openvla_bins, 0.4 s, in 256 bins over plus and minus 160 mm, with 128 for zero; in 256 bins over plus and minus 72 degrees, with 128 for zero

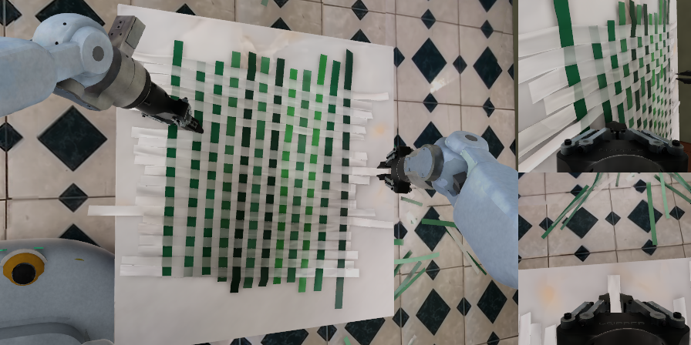R 262 -2 1050, -18 4 98, -6 100 -5, 14. L -107 -77 881, 47 28 84, 84 16 -52, 0. Camera 849, 43 -2 -90

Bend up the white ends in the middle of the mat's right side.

131 128 113 127 140 127 18 128 128 128 128 128 128 0
